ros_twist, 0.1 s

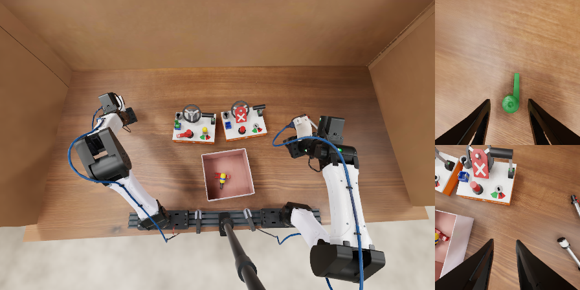R 271 -243 194, 47 23 -85, 32 -94 -8, 30. L 460 451 30, 45 21 -87, 40 -92 -1, 48. Camera 31 33 899, 31 -1 -95, -2 -100 0

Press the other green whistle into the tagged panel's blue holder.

right_twist: {linear: {x: 0.005, y: 0.137, z: 0.048}, angular: {x: 0.23, y: 0.31, z: -0.05}}
right_gripper: {position: 0.035}
left_twist: {linear: {x: 0.001, y: 0.001, z: -0.022}, angular: {x: 0.00, y: 0.00, z: 0.00}}
left_gripper: {position: 0.048}
